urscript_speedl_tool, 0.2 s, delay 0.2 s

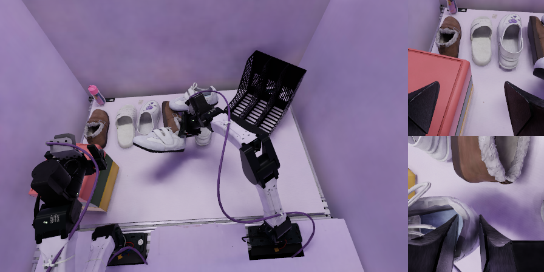R -123 809 515, -67 70 26, 75 61 27, 24. L -401 612 324, -18 24 96, 98 1 18, 82. Camera 924, -2 85 53, 100 3 0

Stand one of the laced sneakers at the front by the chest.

speedl(in_tool([-0.023, -0.112, 0.054, 0.35, 0.23, -1.20]), a=5) # right
rq_move(255) # right
speedl(in_tool([0.000, 0.000, 0.000, 0.00, 0.00, 0.00]), a=5) # left
rq_move(0) # left
